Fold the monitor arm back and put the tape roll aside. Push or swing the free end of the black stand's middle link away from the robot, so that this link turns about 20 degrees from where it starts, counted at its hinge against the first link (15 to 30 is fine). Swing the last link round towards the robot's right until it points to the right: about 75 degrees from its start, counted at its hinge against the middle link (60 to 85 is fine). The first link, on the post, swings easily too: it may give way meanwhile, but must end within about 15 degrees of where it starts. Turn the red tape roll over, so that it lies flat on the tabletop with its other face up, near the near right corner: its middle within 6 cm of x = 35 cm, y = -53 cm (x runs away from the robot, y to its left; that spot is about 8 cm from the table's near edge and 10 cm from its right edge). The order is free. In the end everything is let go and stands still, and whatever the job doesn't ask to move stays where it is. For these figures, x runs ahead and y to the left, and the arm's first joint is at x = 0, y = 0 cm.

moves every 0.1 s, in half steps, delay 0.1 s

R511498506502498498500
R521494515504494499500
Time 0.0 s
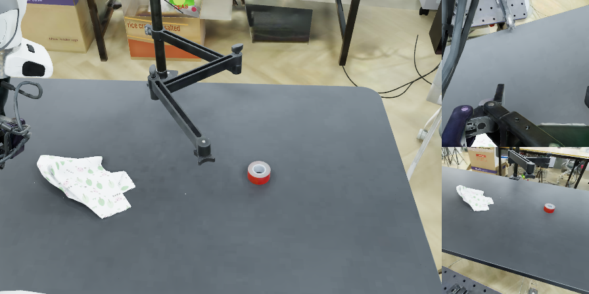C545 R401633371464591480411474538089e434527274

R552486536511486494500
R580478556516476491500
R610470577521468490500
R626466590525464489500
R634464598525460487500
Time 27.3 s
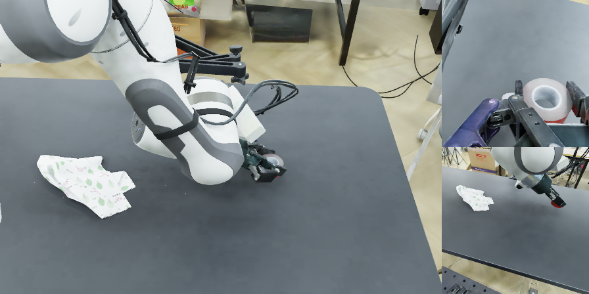C545 R531682416576559528535499406052e449551346

hold
hold
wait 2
R510500484499510514490
R521500468496520528490
R534498456494526536490
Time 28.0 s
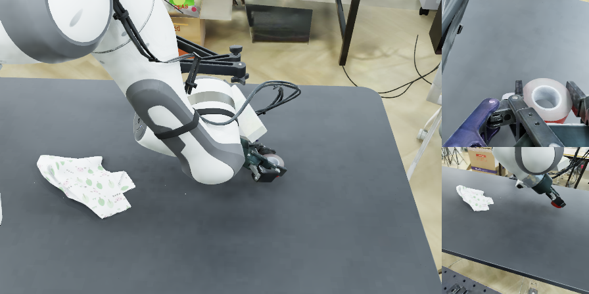C545 R532683416574562525532500405052e450552346

R543492452494526540490
R544490448495528542490
R538490445495528542490
R531490443495528542490
R517492438495528544490
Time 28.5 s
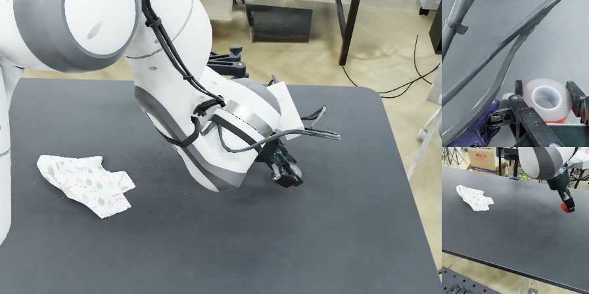C545 R541684409559580509513502401052e458551343

R512490433496528546490
R511488431496528546490
R511486431501528545490
R512486435503528544490
R513488441505530544490
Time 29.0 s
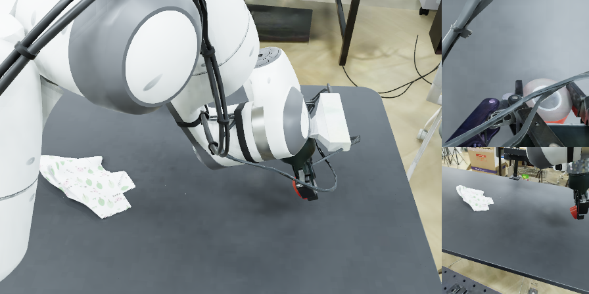C545 R548684398534594500493502400052e471548332

R516488446507530544490
R517490450507530544490
R518490453507528544490
R519492457509528545490
R521498461511528545490
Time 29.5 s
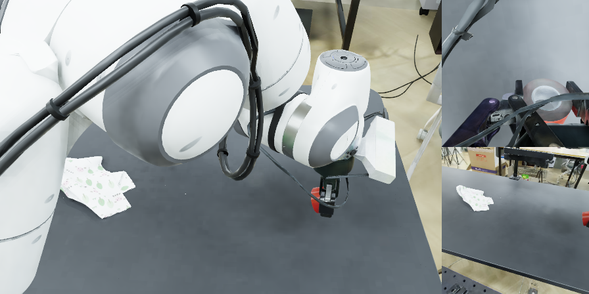C545 R554683387507600501471503404052e481548322

R524502464513528546490
R524504466517528545490
R525502469521528543490
R525502471524528542490
R525498471526528542490
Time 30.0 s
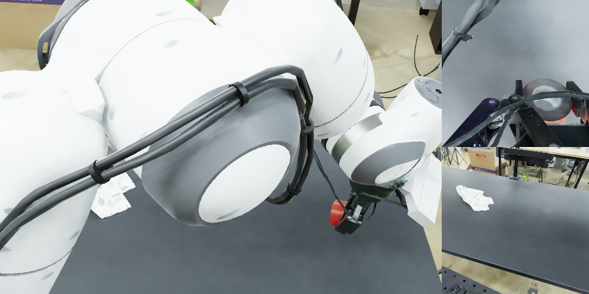C545 R560683377483598512452502412052e490552314

R525496471526528542490
R524494472528528541490
R526492473528528541490
R526492475530528541490
R526492475530528539490
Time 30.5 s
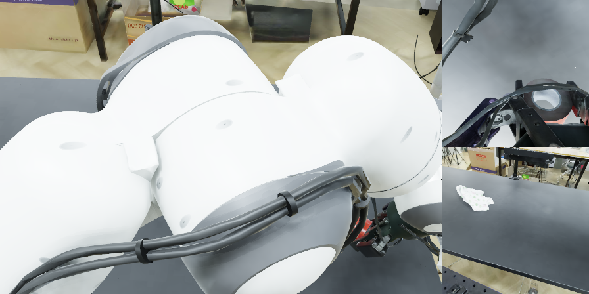C545 R566684369465588532435502424052e500559304

R525492479535528536490
R525494481538528533490
R522494482540528531490
R520492482542528532490
R522490482543528530490
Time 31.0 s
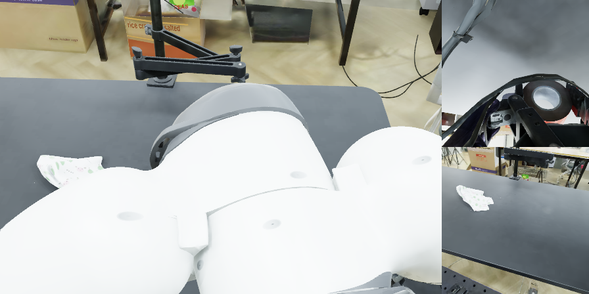C545 R572686362459571557420502439052e507567294

R522488482543528530490
R524486483543528528490
R524486483545528528490
R521494488546528526490
R517502496548528523490
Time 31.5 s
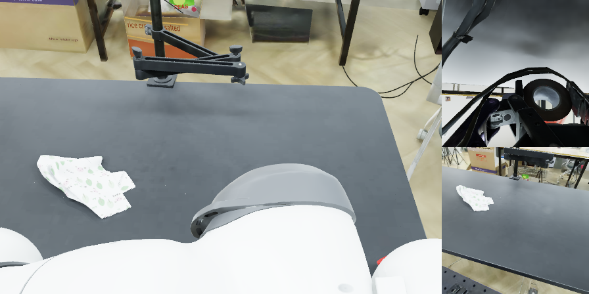C545 R577688356463548579410501457052e512578282

R510498502537518516490
R504498509530512513490
R503492515525508509490
R503488517521508507490
R501486515521506507490
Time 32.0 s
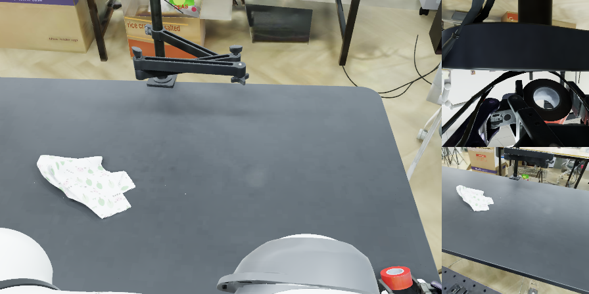C545 R578694354471531590405500469052e514588274

R500486510519506506490
R502486509519506506490
R503486507519506506490
R501486506518506504490
R501486506516504503490
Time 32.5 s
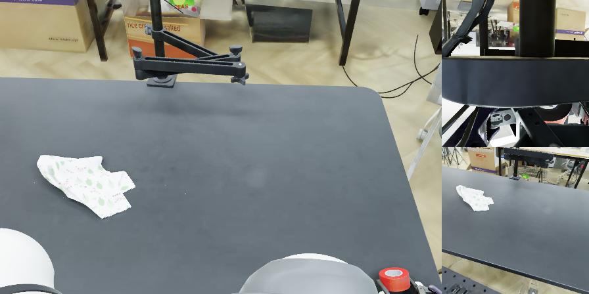C545 R578696355474524594404499474052e515592273

R501486506512502503490
R501486506508500502490
R501486506508500502490
R501486506506500501490
R501486506506500501490
R499486506506500501490
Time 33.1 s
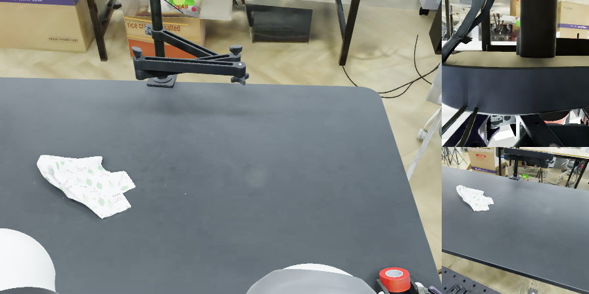C545 R579696355476521595403500475052e515594272

R499486504
R498488500
R498492498
R497494497
R494496499
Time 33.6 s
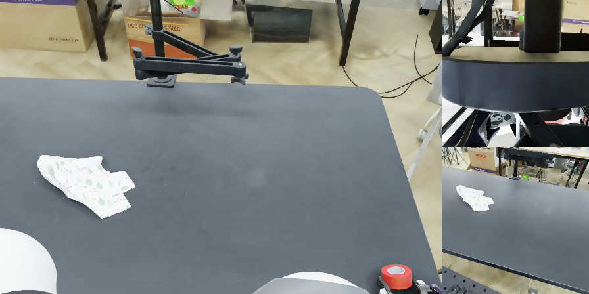C545 R579695356477518596403500476052e515595270

R494498499
R494500499
R496500499
hold
hold
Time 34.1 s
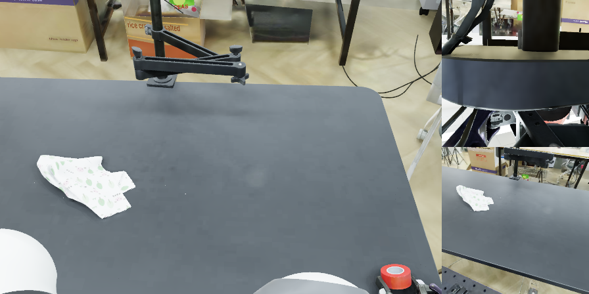C545 R579694356476518595403500475052e515595270

hold
hold
R500498500500500502537
R500498500500500502537
R500498500500500502537
R500500500498500502529
